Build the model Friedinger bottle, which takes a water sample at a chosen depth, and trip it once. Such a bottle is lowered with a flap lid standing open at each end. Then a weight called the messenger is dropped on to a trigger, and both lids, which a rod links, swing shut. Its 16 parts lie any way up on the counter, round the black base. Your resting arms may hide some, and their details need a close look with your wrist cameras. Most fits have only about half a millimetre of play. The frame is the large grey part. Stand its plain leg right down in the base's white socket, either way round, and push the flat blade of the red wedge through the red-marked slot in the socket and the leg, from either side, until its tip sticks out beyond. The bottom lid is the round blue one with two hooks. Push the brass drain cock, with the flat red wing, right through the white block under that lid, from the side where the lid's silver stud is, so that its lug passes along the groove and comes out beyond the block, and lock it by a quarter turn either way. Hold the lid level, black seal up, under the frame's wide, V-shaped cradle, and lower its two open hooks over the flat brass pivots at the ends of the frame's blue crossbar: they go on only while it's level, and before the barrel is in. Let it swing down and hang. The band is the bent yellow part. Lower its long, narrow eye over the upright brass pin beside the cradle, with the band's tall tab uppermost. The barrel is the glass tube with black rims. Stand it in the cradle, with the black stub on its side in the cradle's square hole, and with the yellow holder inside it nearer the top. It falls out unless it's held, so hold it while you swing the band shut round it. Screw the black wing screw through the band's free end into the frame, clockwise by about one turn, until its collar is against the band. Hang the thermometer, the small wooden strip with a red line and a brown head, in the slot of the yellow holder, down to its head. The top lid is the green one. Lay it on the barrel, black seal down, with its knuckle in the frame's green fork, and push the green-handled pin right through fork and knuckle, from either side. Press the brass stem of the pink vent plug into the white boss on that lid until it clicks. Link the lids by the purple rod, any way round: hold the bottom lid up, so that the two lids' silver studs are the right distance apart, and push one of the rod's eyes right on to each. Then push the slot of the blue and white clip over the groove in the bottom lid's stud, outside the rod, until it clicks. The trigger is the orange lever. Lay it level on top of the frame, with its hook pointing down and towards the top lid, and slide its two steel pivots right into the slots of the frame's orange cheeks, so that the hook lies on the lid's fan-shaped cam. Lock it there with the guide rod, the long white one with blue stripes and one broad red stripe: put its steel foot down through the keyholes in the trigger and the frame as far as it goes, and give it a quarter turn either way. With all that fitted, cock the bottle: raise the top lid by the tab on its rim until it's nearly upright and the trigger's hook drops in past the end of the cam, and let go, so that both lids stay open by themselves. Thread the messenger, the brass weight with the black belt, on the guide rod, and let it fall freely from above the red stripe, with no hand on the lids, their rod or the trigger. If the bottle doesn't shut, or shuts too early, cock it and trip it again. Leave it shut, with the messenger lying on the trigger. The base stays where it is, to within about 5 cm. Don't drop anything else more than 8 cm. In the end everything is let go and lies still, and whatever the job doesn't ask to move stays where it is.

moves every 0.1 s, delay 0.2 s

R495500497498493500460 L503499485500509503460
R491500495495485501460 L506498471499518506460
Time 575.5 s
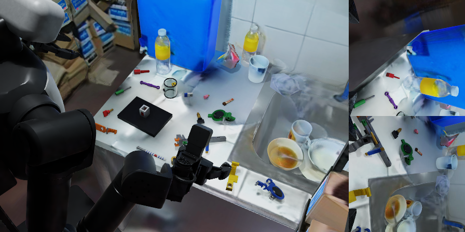C550 R532729402542560569585500448093e440717327 L416728524571558539548500412092e335717436

R488503488492478501460 L508496455500528509460
R486502487491473501460 L509496445500534511460
R485504484490473501468 L508497442500536512470
R486503484490473501478 L508496443499536512480
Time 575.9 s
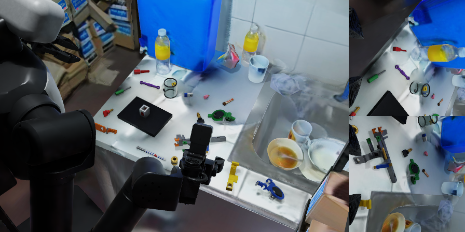C550 R526729400517566573598499478046e448712317 L419727506574566511513502401045e325711445

R489503487492480501489e527476476 L506497457500527509491
R495502491494487500500e520481483 L505497473501518506500
R496502495497493500500 L503499485500509503500
R499501498 L501499496
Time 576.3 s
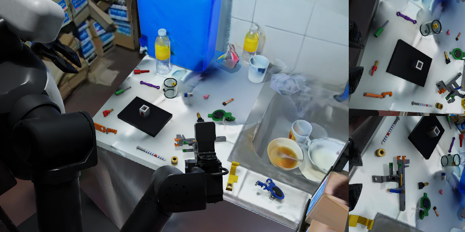C550 R521729396495574567600498509025e458704307 L422726488563575483474501404025e317702460

hold
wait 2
R504498514503507497493
R507496528506513494493
R507492546511517490495
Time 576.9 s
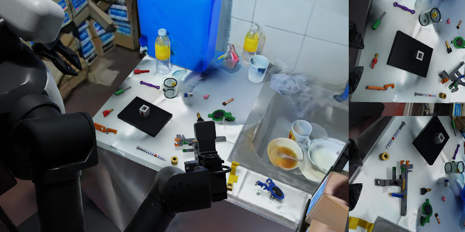C550 R523729397499574568600497505023e458704308 L422725487562576482471501404024e317701463

R510490556513521487500
R507491561514524491500
R506493563514526494500
R505500563515528504500
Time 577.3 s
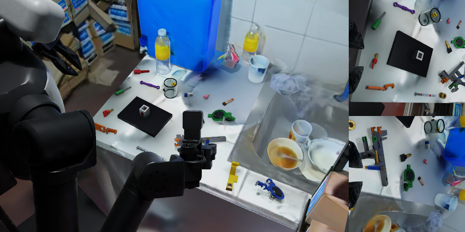C550 R529727415534560572594482471019e449714323 L422725487562576482471501404024e317701463

R503506562517530514500
R504510552516527524500e512509567
R504514542515523532500
R510519526509519536500e553498539
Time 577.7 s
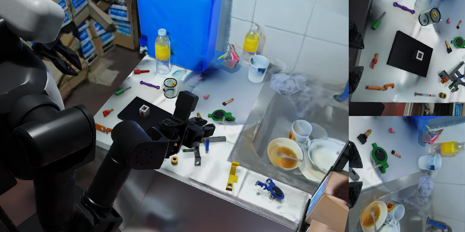C550 R531730438554553566576504435019e442722348 L422725487562576482471501404024e317701463

R507524524507516544500e562493544
R504522518495503540500e592483532
R502518512485490534500e620468515
R503511504475476526500e646445499
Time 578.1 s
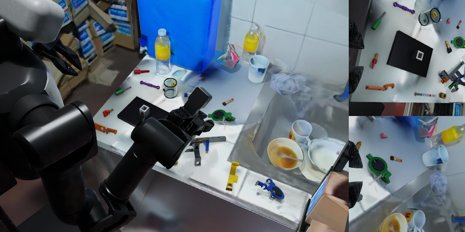C550 R533738443549562562565522427019e452722355 L422725487562576482471501404024e317701463

R507507493467465520500e662416492
R512507482460458515500e665384496
R522510468455456509500e648359512
R535513455454461503500e609351533
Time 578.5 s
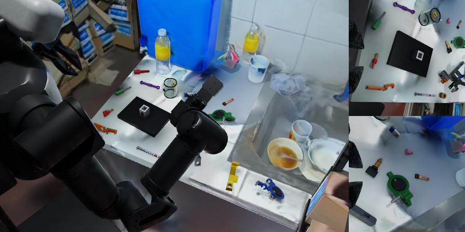C550 R526745453518579558577526441019e479712358 L422725487562576482471501404024e317701463

R534517453455463500500e567361555
R537517451455462498500e535372573
R542515449454459496500e508385587
R548509451457462494500e493405585
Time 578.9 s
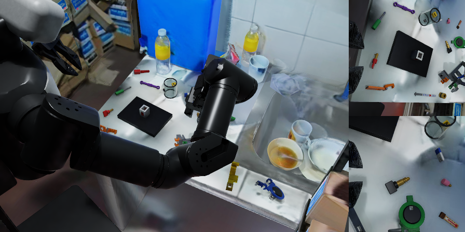C550 R521750454491595530595517476019e510680368 L422725487562576482471501404024e317701463

R554502450459464493500e481422580
R560492452465471491500e480439564
R558484457472478490500e481455547
R548481469481487491500e487471528
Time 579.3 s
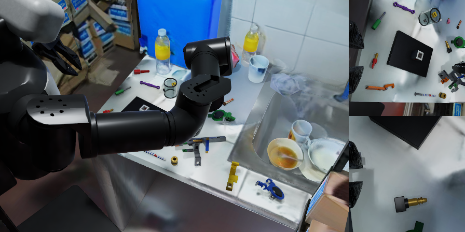C550 R519758450483598500598517503019e512662386 L422725487562576482471501404024e317701463

R528488487493496493500
R507498497
hold
hold
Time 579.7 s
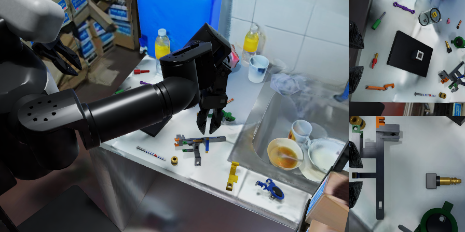C550 R532754441492597478598511515019e508652396 L422725487562576482471501404024e317701463

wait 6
R500513497
R499526493499500500500
R497529491
R497524493
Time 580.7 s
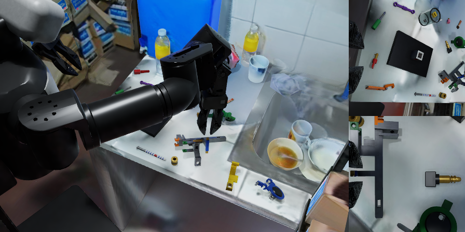C550 R533758440493597479598511515019e508654396 L422725487562576482471501404024e317701463

R498516496
R498510498
R499505500500500500481
R498503500500499500481
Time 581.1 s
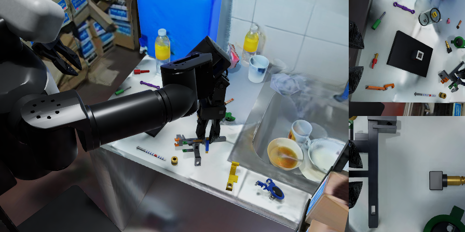C550 R532765438492597478598511515019e507659396 L422725487562576482471501404024e317701463

R498502500500499500488
R499502500500500500491
R499502500500500500491
R499502500499500500491
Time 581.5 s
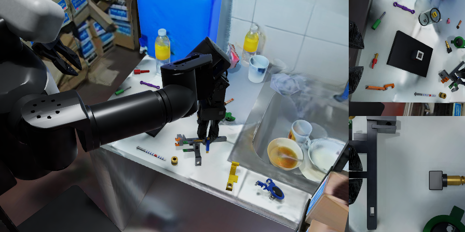C550 R532765438493597478598511515010e507659396 L422725487562576482471501404024e317701463

R498502499
R498502499
R499502499
R499502499
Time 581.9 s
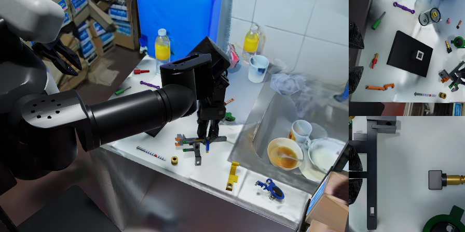C550 R532765438493597478598511515010e507659397 L422725487562576482471501404024e317701463

R499502499
R499502499
R499502499
R499502499
R499502499
R499494499
R499486499
R501474500
R503466503
R503472503
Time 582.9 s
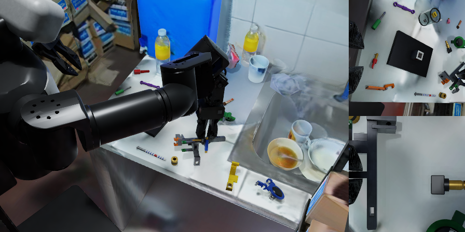C550 R531761437492597476598511515010e508657396 L422725487562576482471501404024e317701463

R502480503
R501490501
R502494501
R501497501
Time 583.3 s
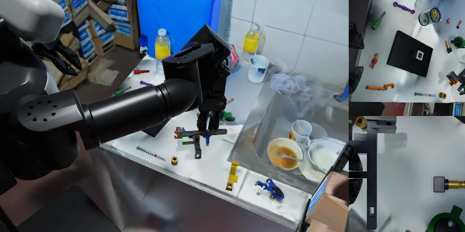C550 R531754438493597477598511516010e509652394 L422725487562576482471501404024e318701464

R501497501
R501497501
R501497501
R502497501
R502496501
R501497502
R501497502
R501497502
R501498501
R501498502
R493490507503494497491 L513501498493500500500
R484482513505488494491 L526502497486500500500
R472472522507481492491 L541502499479501499506
R467468525509476489491 L551501498474501499506
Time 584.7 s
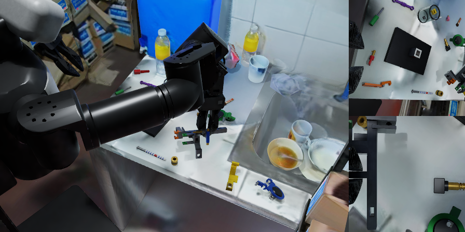C550 R529751439499598479597506523010e510649392 L427726486562574474471491405024e324703469

R462469528512474490491 L555501498472500499500
R461471528514475490491e504485491 L556501497471501499500
R460475528516476491491e504490491 L556501497471501499500
R460477529517476492491 L555501497472500500500
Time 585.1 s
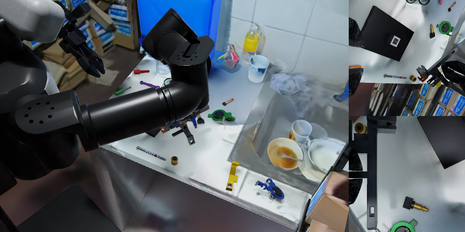C550 R517741448518598494585488551010e512645388 L445727484562560450470459414030e343707479

R460483527520481495491 L555502496472500500500
R458488525521485498491 L555502496471501500500
R464494520524498504491e507535478 L542501496478501500500
R468497519526509511491e506546472 L529501498485500500500
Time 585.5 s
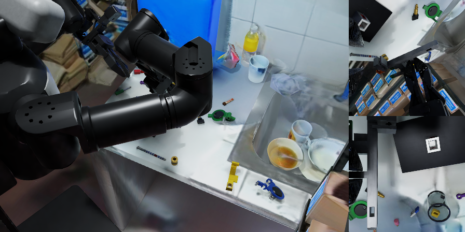C550 R500733462526591531562460567010e515649382 L469727482561531427469425442030e368708483

R474500516526517516491 L514500499493500500500e510493507
R474502515527519518491 L505501499e498495507
R481503509519514514491 L499502503
R487504503512509509491
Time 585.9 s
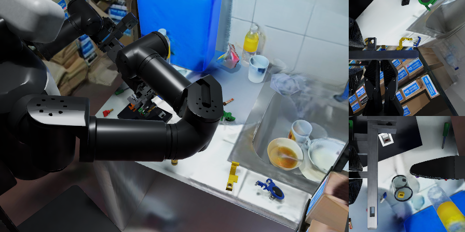C550 R488731471520576561580451534010e516665371 L476727481561521424469418452030e378706484

R495499504507505504491
hold
R502497502
R502496502
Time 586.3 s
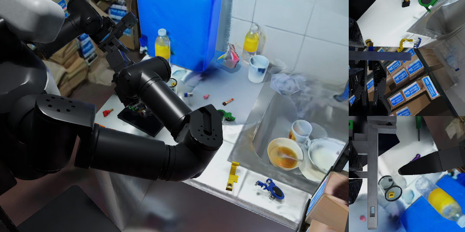C550 R484733471519572567586455523010e514674364 L476727481561522424469418452030e377705485

R502496502
R502497502
R502497502
R502497502
R502497502
R501497502
R501497502
R501498501
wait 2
